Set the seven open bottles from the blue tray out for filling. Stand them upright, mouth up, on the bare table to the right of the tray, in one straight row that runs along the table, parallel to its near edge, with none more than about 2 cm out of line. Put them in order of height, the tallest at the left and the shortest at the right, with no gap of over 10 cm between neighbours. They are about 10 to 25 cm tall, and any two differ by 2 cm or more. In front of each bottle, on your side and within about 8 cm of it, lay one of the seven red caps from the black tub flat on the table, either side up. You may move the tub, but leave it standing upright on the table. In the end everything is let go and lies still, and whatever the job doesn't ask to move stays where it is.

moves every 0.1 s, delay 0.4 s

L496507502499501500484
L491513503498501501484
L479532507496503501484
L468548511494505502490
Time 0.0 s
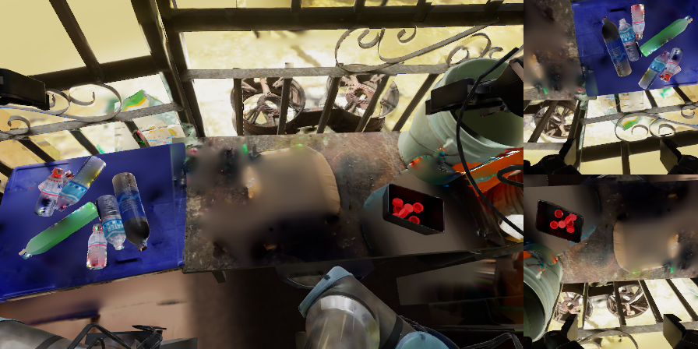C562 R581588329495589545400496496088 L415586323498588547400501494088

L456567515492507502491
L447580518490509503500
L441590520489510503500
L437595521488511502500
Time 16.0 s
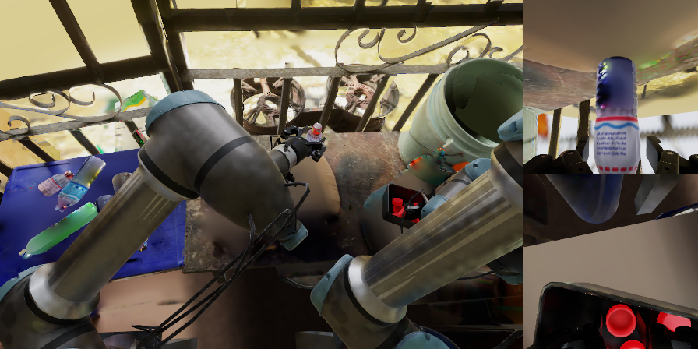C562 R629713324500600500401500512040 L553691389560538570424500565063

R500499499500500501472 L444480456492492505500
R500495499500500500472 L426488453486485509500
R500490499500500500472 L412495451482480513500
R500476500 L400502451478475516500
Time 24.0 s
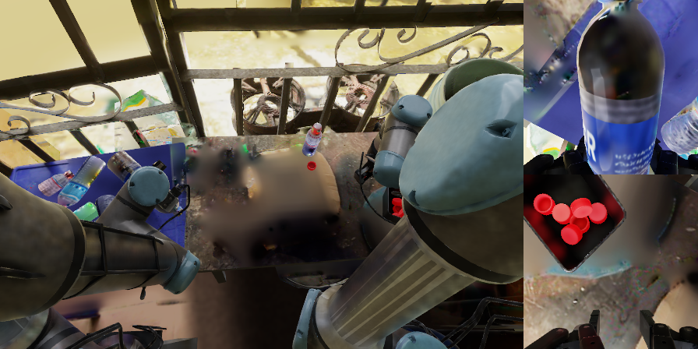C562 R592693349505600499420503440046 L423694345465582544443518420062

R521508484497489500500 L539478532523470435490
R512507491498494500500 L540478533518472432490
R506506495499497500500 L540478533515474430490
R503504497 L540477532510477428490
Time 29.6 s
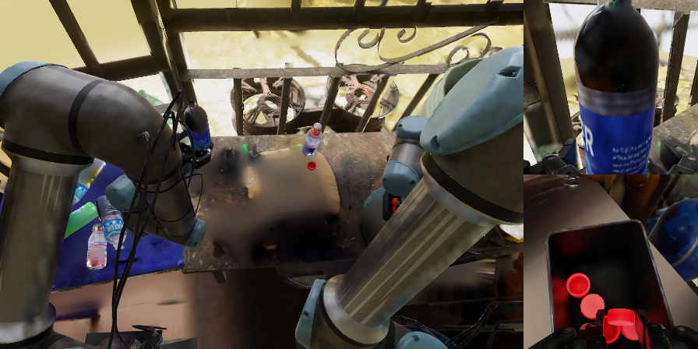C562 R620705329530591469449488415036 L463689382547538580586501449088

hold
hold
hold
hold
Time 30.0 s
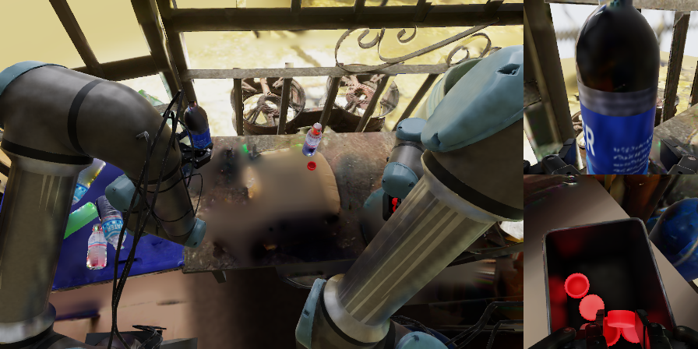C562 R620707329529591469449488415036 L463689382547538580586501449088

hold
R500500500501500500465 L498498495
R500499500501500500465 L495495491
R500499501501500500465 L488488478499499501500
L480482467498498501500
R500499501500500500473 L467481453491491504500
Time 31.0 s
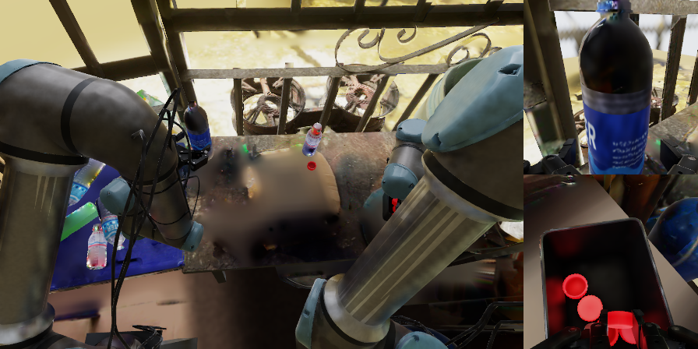C562 R620707328529591470449488415028 L461686378546539580586501449088

L416508415460450520500
L430507430469460518500
L430511426471458520500
L428515422472456522500
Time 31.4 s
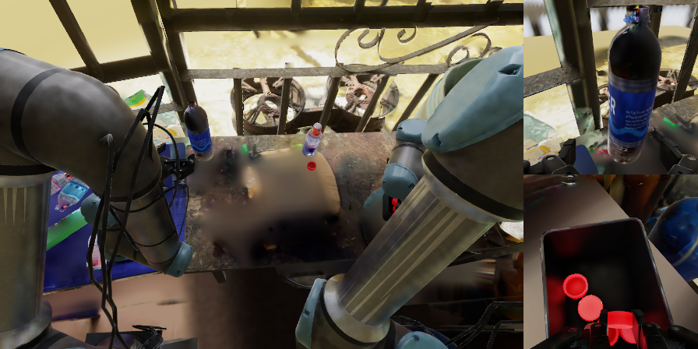C562 R620707328529591470449488415028 L448683364527556578595500467088

L429524419474455522500
L429530418475456523500
L437532430480462521500
L446531444484470518500
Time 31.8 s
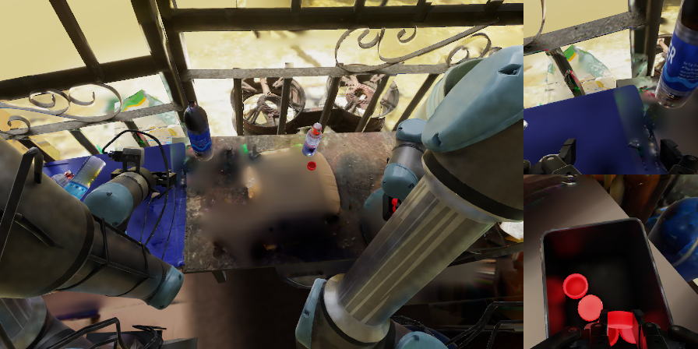C562 R620707328529591470449488415028 L430685346490579561599510502088

L462524464490481512500
L474518479494489508500
L484512489497494504500
L491507495499497502500
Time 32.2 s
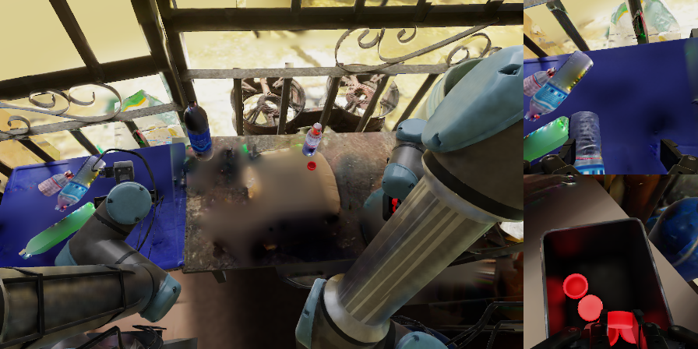C562 R620707328529591470449488415028 L414693329459584535590531532088

L495504498
L498502499
hold
hold
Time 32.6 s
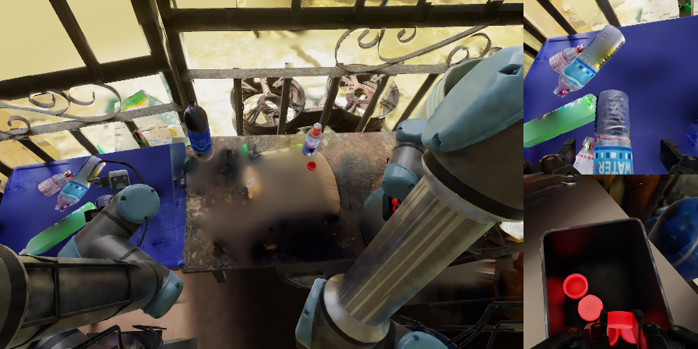C562 R620707328529591470449488415028 L406697322448582524582540540088

hold
R499496502 L496505501500500500495
R497491503 L494509502500500500495
R492478506501501500490 L486522505500500500495
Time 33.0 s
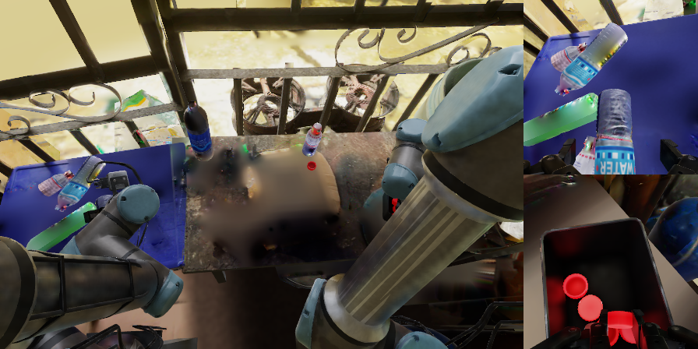C562 R620707328529591470449488415028 L406698322448582523582540541088

R487465510 L479532508
R476448509505502502490 L473541511
R467434508507503503490 L470547513
R456421503512505505490 L472543511
R447412499515506506490 L475538510500501501500
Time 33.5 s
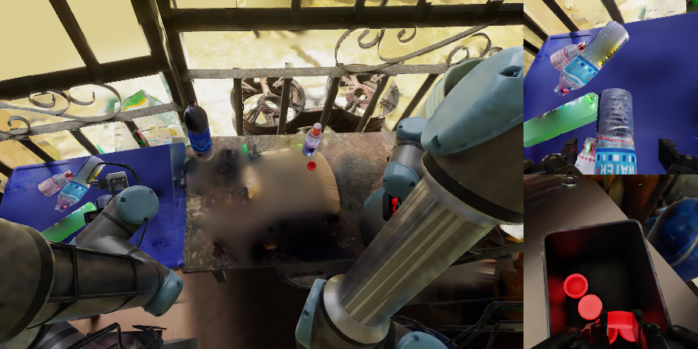C562 R619705329529591470449488415028 L404700322448582523582541541084

R439412496517508508490 L482528507
R434415495519508509490 L487519505
R426435501520509510490 L492511503
R419454507521510511490 L496506502
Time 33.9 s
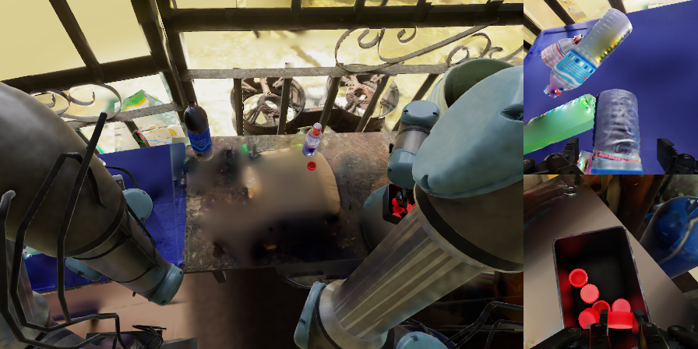C562 R612690331527593474447492416028 L398711325448582523581541541083

R410482517521510512490 L498503502
R403504526521511513490 L499501501
R398520532521511513490 L500501501
R395530536521511514490
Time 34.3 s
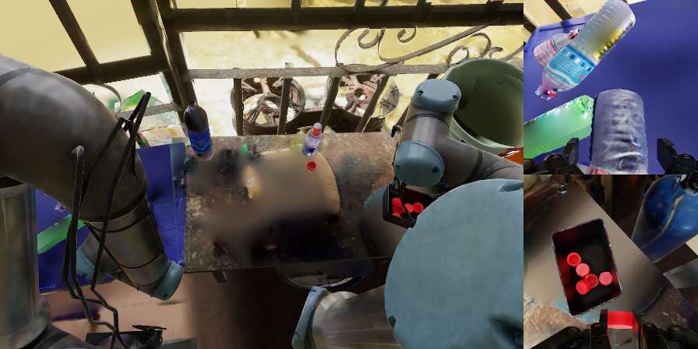C562 R597670331519597487442501419028 L394716327447582523581541541083

R393536537521511515490
R392539538521510515490
R391539537520510516490
R391538535520510516490
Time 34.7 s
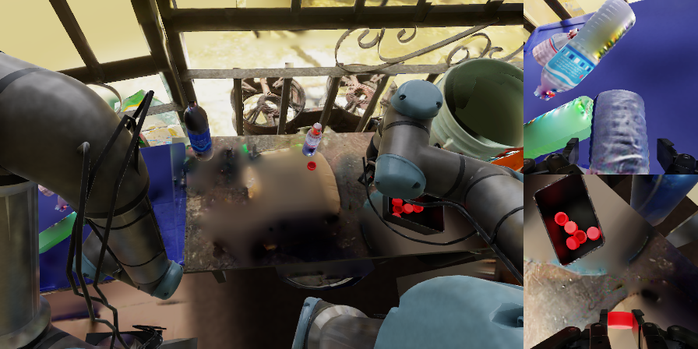C562 R575669337509599504434509425028 L393717327447581523581541541083

R389534529519510517490
R387531523518510517490
R385526514517509518490
R383522507517509518490
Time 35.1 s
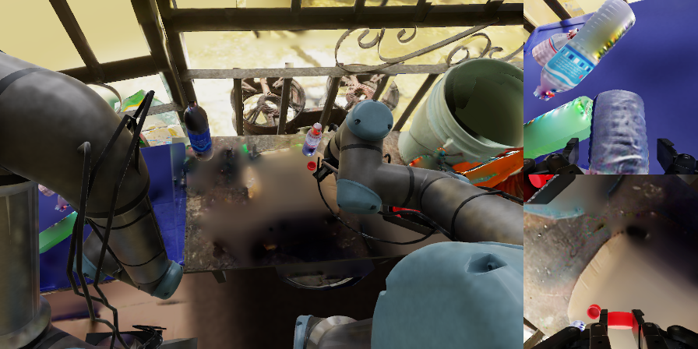C562 R550677348499598522427514434028 L394717327447581524581541541083

R381519503517508518490
R380516501517508518490
R380515499516508518490
R380515498516508519490
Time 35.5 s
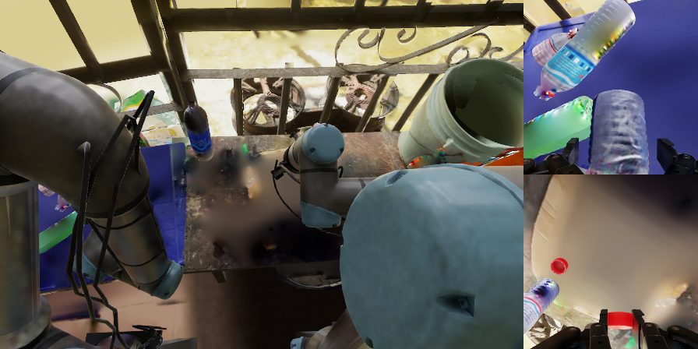C562 R524685355489592538419514442028 L394717327447581523581541541083

R390519501514507518490
R399524505513506516490
R422533512509505513490
R441541518507503509490
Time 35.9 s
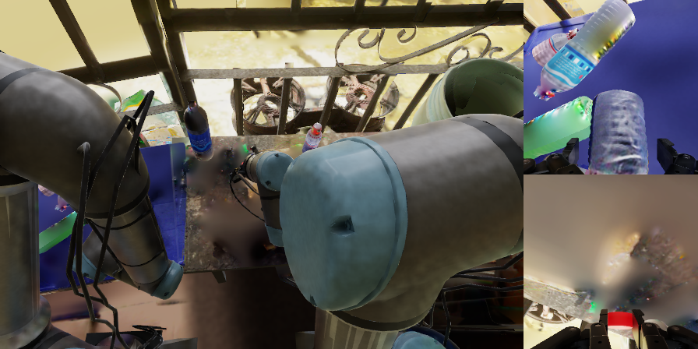C562 R495689357480583551414510450028 L394717327447581524581541541083

R462543519504502506490
R477543519502501504490
R488534514
R494526509
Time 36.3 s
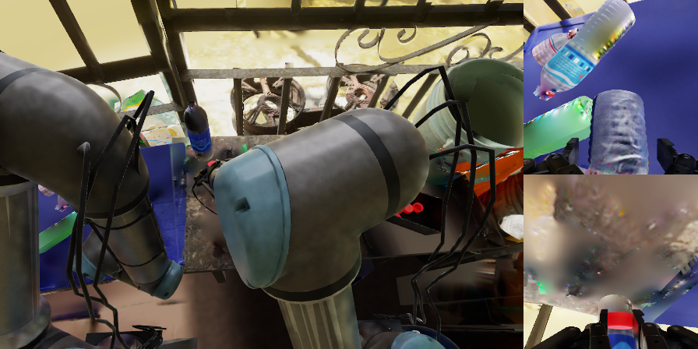C562 R471695359472574562411504455028 L394717327447582523581541541083

R497516505
R499510503
R499505501
R500503501
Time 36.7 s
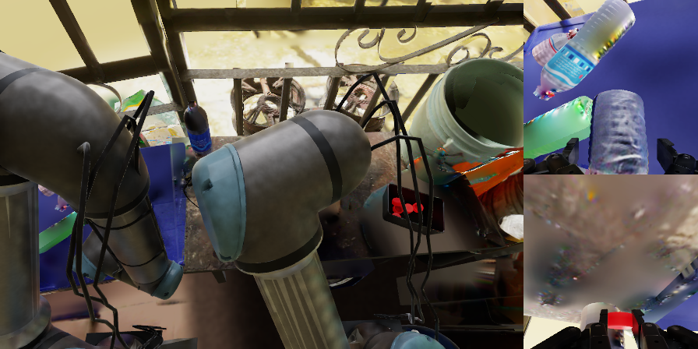C562 R464704363470571564410501457028 L394717327447582523582541541083

hold
hold
hold
hold
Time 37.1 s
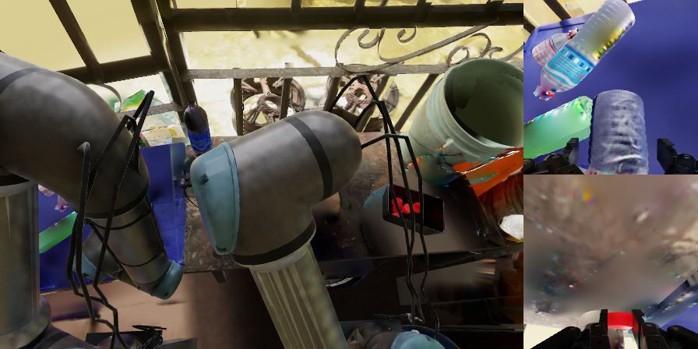C562 R464707364470571564410501457028 L394717327447582524582541541083

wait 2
R500502500 L500500500500500500460
R501505500 L500499500500500500460
R501509500 L500499500500500500460
R501512500
R501511500 L500499500500500500460
R501509500 L500500500500500500460
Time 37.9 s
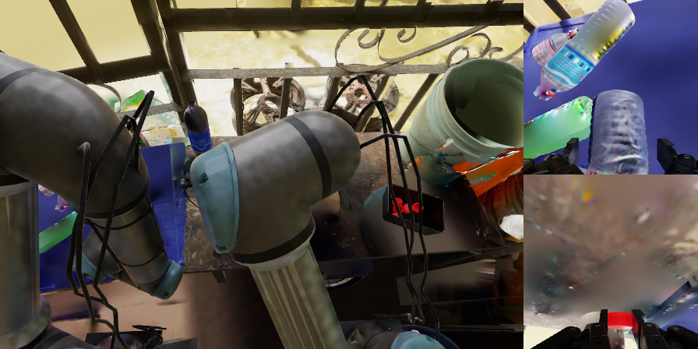C562 R464708364470571564410501457028 L394717327447582524582541541083

R500506500 L500500500500500500460
R500504500 L500500500500500500460
L500500500500500500460
hold
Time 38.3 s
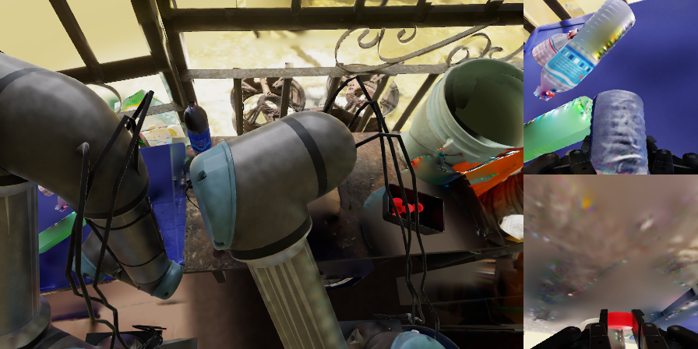C562 R464710364470571564410500457028 L394717327447582524582541541055

R500500500501500499518
R500499500501500499518
R500499500501500499518
R500499500500500500518
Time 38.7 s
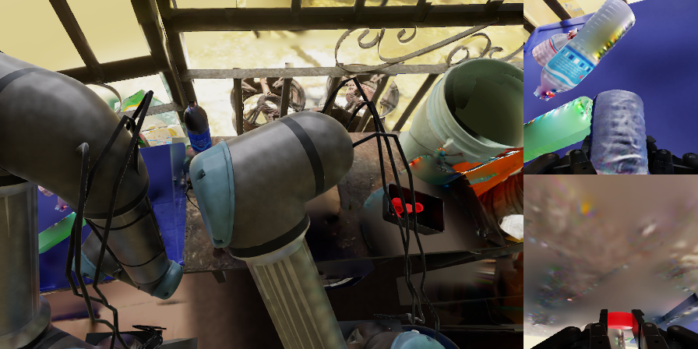C562 R464711364470571564410500457028 L394716327447582524582541541055

R500500500500500500518
hold
hold
hold
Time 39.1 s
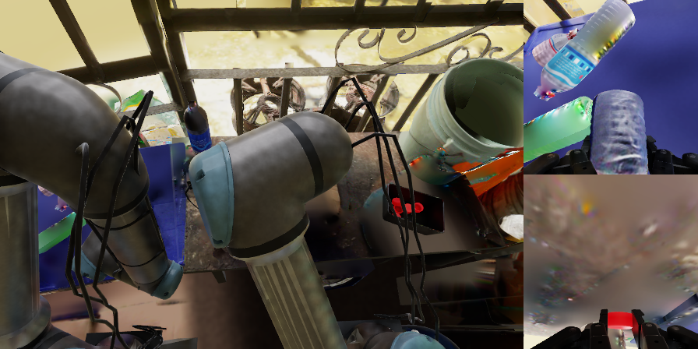C562 R464711365470571564410501457035 L394716327447582524582541541055

R500495500 L500495500
R500491500 L500489500
R509482499498501501500 L503476501500502500490
R517475497497503501500 L506464502499504500490
R539472495493506503500 L520458508496513500490
R558472492490510505500 L534455514493522501490
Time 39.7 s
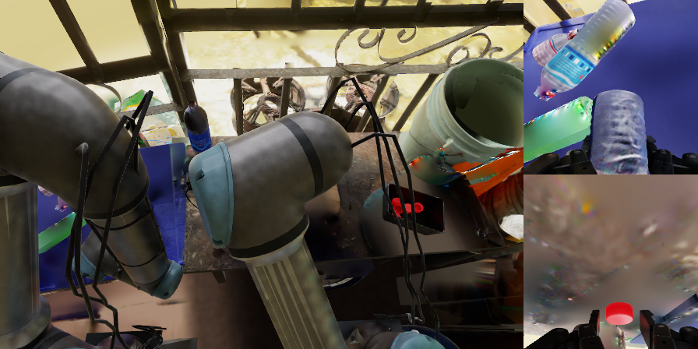C562 R464711365470571564410501457046 L394716327447582524582541541055

R579476489486513506500 L554462522489537503490
R595480487483516507500 L571468529486549504490
R605484485481518508500 L584475534485558507490
R611486484480520508500 L593479537485564509490
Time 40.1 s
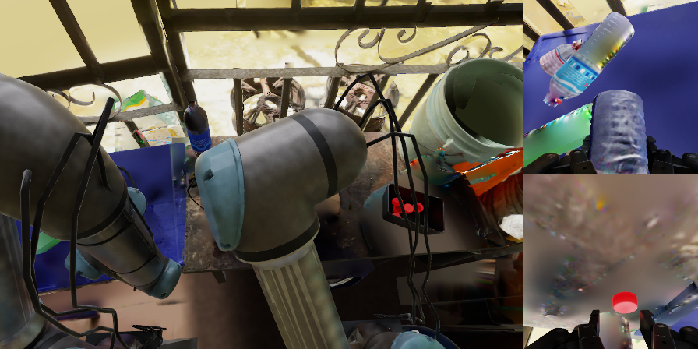C562 R468706364471572563409499459046 L395709328448582525583542537055

R614488483480521508500 L597482539487567511490
R615488483480521507500 L599484540488569513490
R615488482481522506500 L597486539491569516490
R615488482481522506500 L595488538493569517490
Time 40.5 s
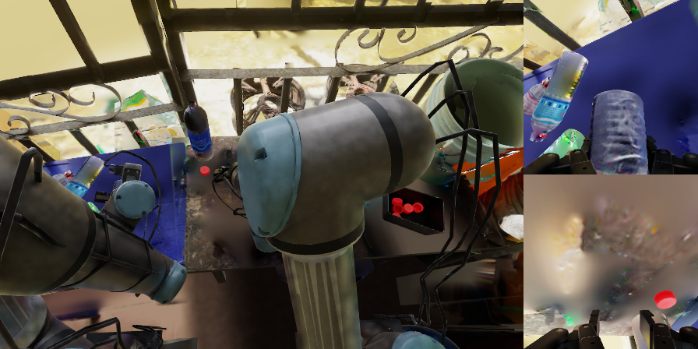C562 R489701361474578557405489471046 L411701334456583534588547500055

R615489482482522505500 L592491535496569520490
R615489482482523505500 L590493533498569522490
R614489482482523504500 L588494532501568524490
R614489482482524503500 L587495531504568526490
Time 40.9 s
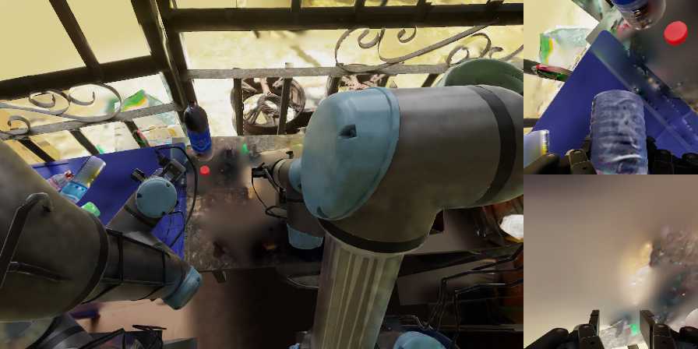C562 R517698357478585547402480490046 L434697343470584546568552449055

R614488482482524503500 L586495531507567527490
R615488481483524502500 L586495531509566529490
R616487482483524501500 L585495531512564530490
R616487482484524500500 L585495531515563532490
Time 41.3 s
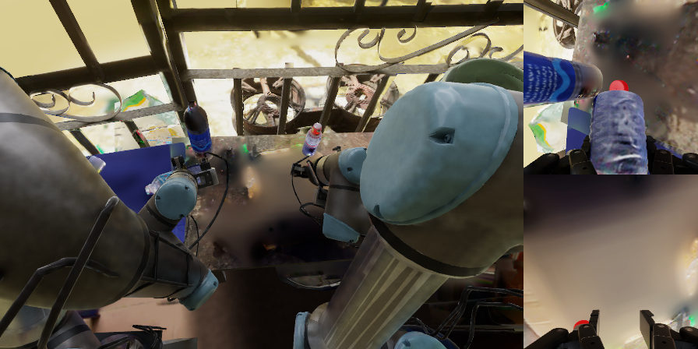C562 R545696353483591538404476512046 L455695351486581557520559422055

R616487483484525500500 L583495532518562533490
R616487483484525499500 L582494532521561534490
R617487483484525498500 L580493533524559535490
R617487483484526497500 L578492533526557536490
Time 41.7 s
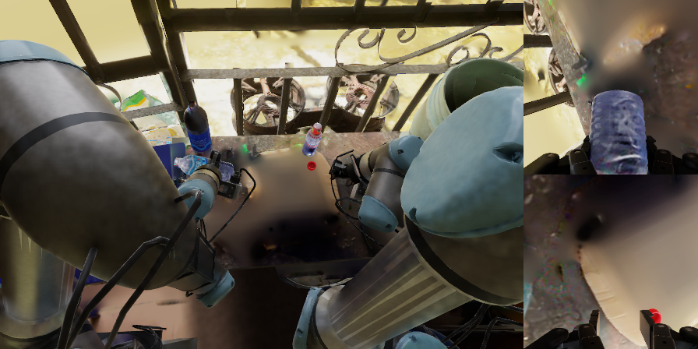C562 R572693348487595527409478535046 L476694358503575566463562431055

R610491483486524497500 L577492534529555537490
R602496484487523497500 L576491534531553538490
R581503487490518497500 L573495536531548536490
R563508490492514498500 L570498537531543533490
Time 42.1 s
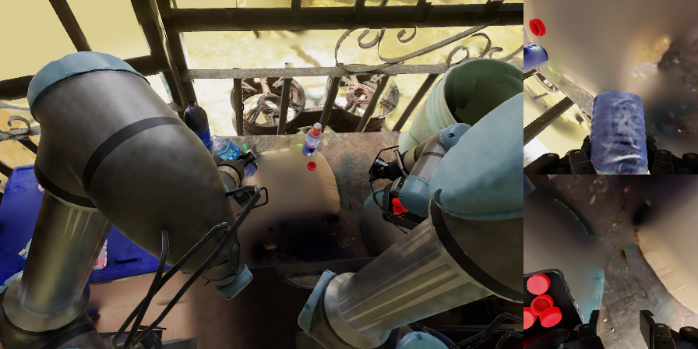C562 R600690344492598516418484555046 L496692365519566572420554472055

R541510493495509498500 L561507540526534526490
R525510496497506499500 L553515542521526520490
R513508497498503500500 L540521539514516513490
R507505499 L530525535508510508490
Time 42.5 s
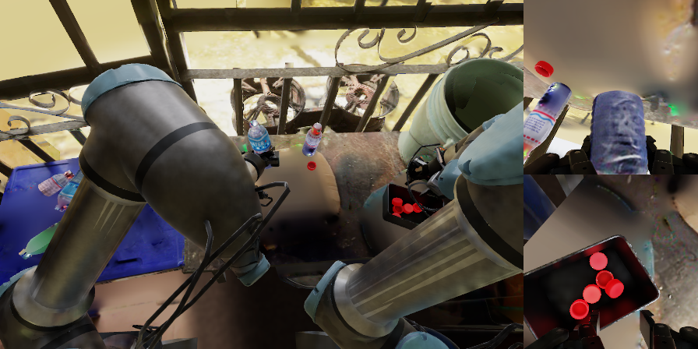C562 R624689340496600506430493571046 L514690373534556576406527522055

R504503499 L520521525504505504490
R502501500 L512518517502502502490
L506512510
L503508506
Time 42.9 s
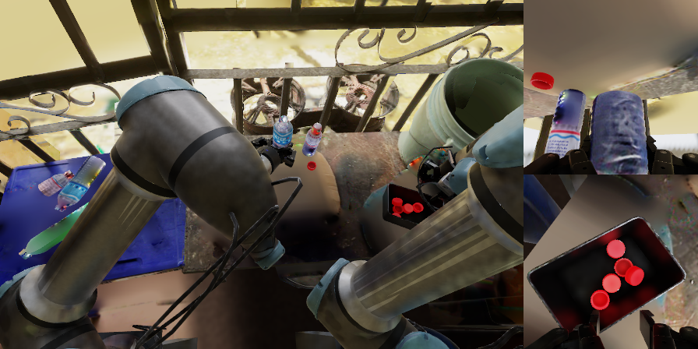C562 R632691338497600503434496575046 L528693382543548576412504547055

L501505503
L501503502
hold
hold
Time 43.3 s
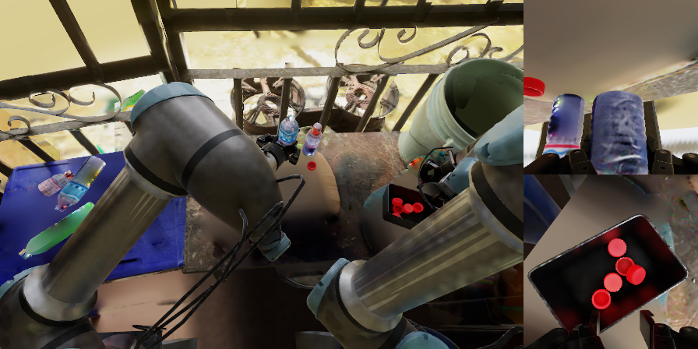C562 R632692338497600503434496575046 L532697387544547576413501550055

hold
hold
hold
hold
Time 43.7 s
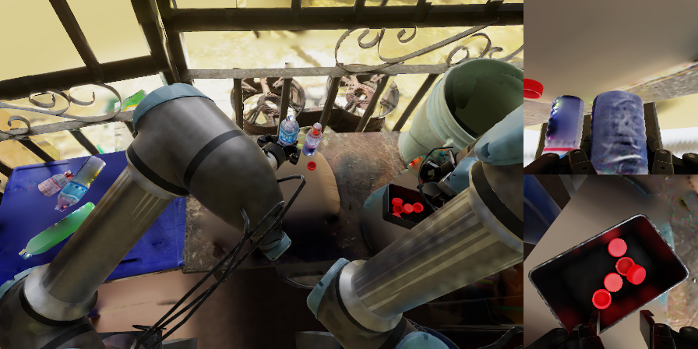C562 R632692338497600503434496575046 L532698388544547576413500550055

hold
R496502497499496501495 L499502500
R493503494498492502495 L499505500
R482506486495480506495 L500509500
R472509479492470509490 L500512500
R464516472490461513500 L500511500
R459522468489457515500 L500509499
R462530470491462514500 L500506499
R467537474493469512504 L500503500
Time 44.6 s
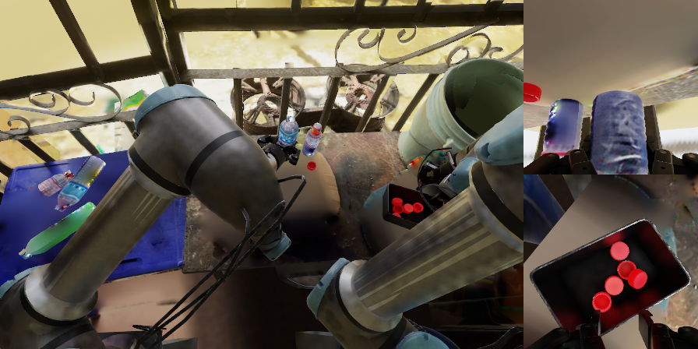C562 R631692337495600501430496571042 L532699388544547576413500550055

R474539480495479508505
R481538485497487505505
R488530490499493502505
R492523494499497501500
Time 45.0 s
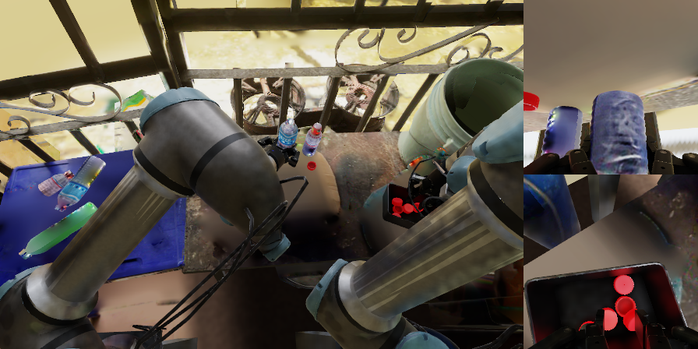C562 R622697331486598490411492545035 L532702388544547576413500550055

R495514496
R497508498
R498504498
R498502499
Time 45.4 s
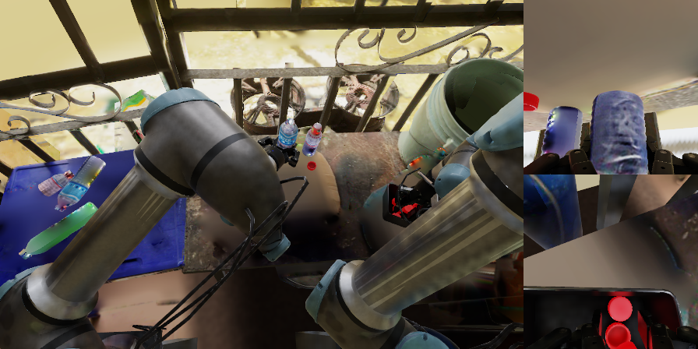C562 R617706327482597485406488533041 L532702388544547576413500550055

R498502499
R498501499
hold
hold
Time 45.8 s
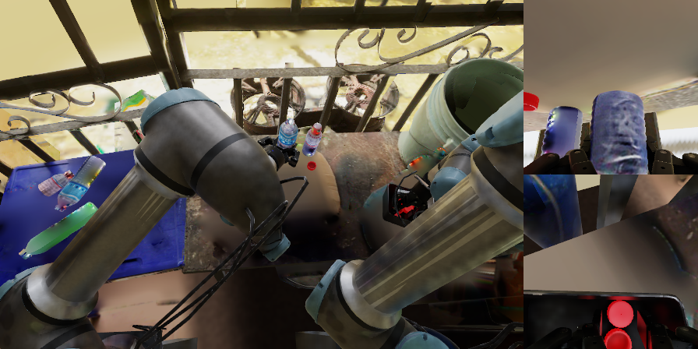C562 R616708326482597484406488533041 L532702388544547576413500550055

hold
hold
R500501500 L500500499500500500518
R500503500 L500500499500500500518
R500506500 L500500499500500500518
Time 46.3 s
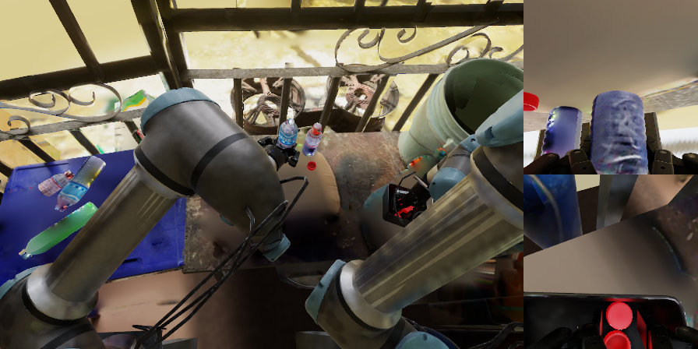C562 R616709326482597484406488533041 L532702388544547576413500550055

R499508499 L500500499500500500518
R499509499 L500500500500500500518
R498508499 L501499500500500500505
R499506499
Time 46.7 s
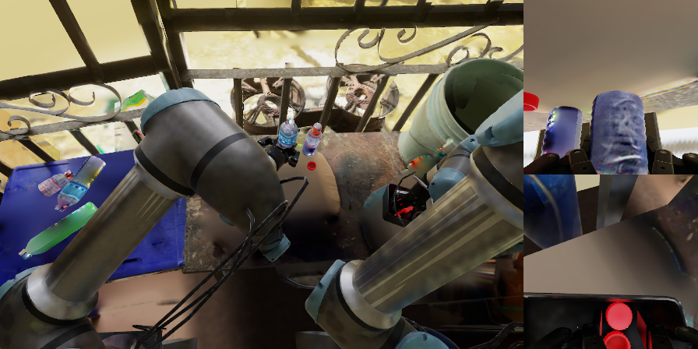C562 R616709326482597484406488533041 L532702388544547576413500550055

R499504499
R500502500
hold
hold
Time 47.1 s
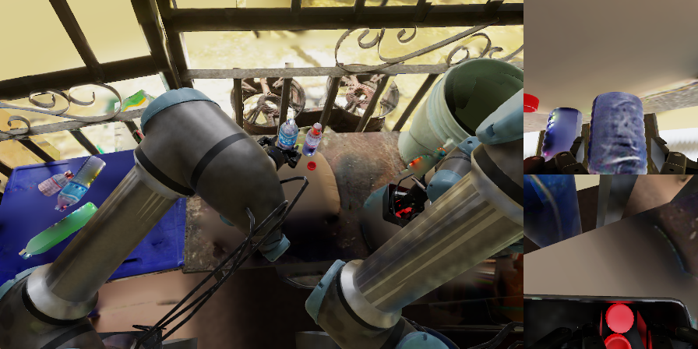C562 R616711326482597484406488533041 L532702388544547576413500550073

hold
R500500500500500500460 L498496497
R500500500500500500460 L496494493
R500499500500500500460 L490487483
L484481474
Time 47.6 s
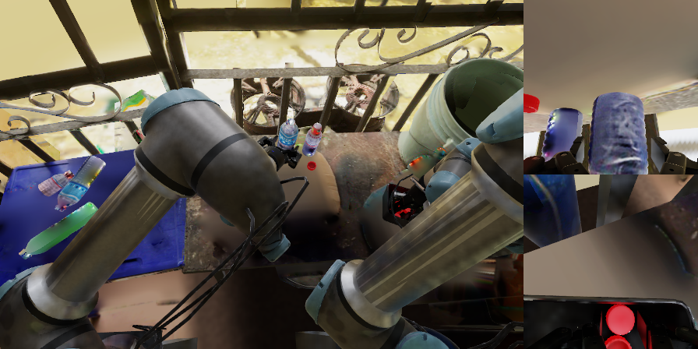C562 R615712326482597484406488533041 L532702388544547576413500550073

R500499500500500500468 L470477466499500501500
R500499500500500500473 L458475459498499502500
R501494501500500500473 L439479457496499504500
R502489502501500500473 L424484457495498505500
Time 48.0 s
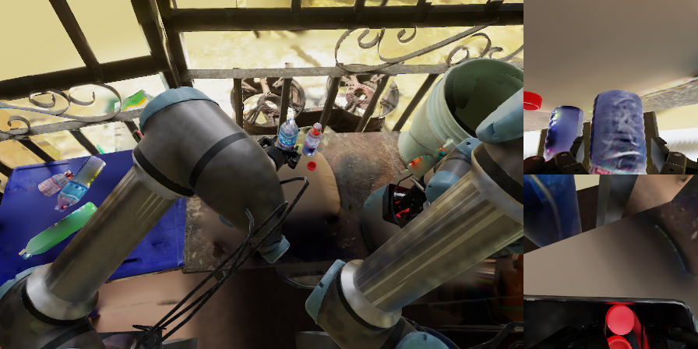C562 R615712325482597484406488533030 L531701386544547576413500550073

R504475505 L410490458494497506500
R506463507501501500490 L400494460493497507500
R494455511500509498490 L395497461492496508500
R483450514500518497490 L392498462492496508500
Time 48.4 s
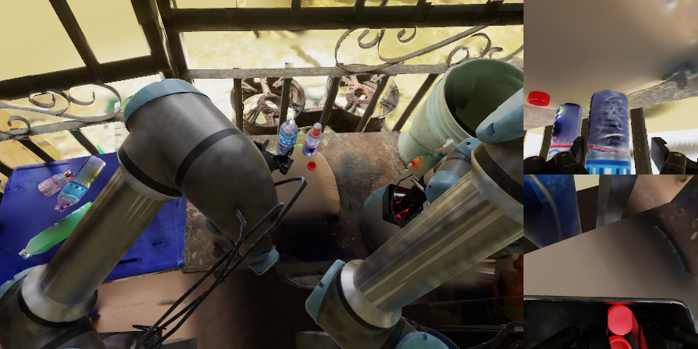C562 R615711325482597484406488533028 L522695377543549576413500550073

R456455518500534494490 L389499465492496509500
R434461520500547492490 L388500467491496509500
R414470523500559491490 L386500472491496509500
R400478524500567492490 L385500475490496510500
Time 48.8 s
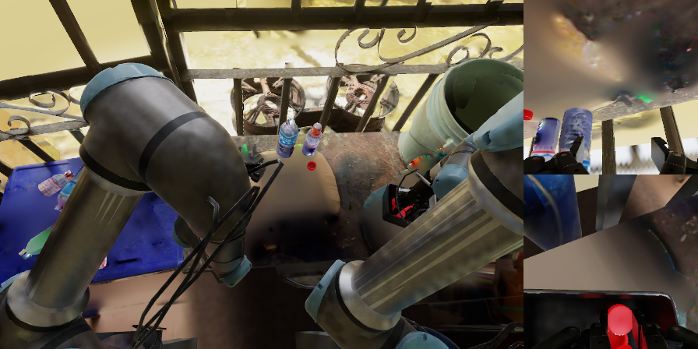C562 R616704327482597484407488535028 L499693368538555574412497547073

R394485529500572493490 L384500477490496510500
R389490532501576494490 L384500479490496510500
R384496538501579496490 L383500480490496510500
R380500542502583497490 L383500480490496510500
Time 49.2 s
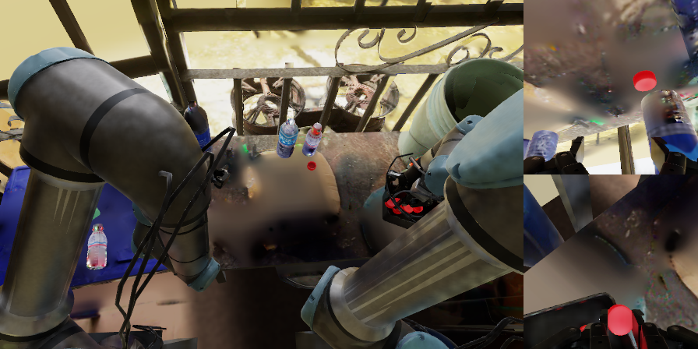C562 R602694332484598490424494565028 L471693362531563571411493545073

R378502546503586499490 L383501481490496509500
R376505548503590501490 L384501481490496509500
R379506549504594504490 L384502482490496509500
R383506550505598506490 L385503483491497508500
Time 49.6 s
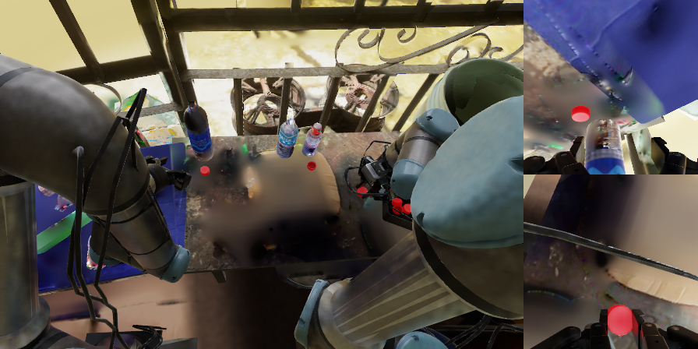C562 R581691339486599498466497594028 L443693358523571567410489542073

R391510552505597507490 L385504483491497508500
R398515553506595509490 L385505484492497508500
R412527554506584509490 L392508487492497507500
R424538554505572509490 L400511490493497507500
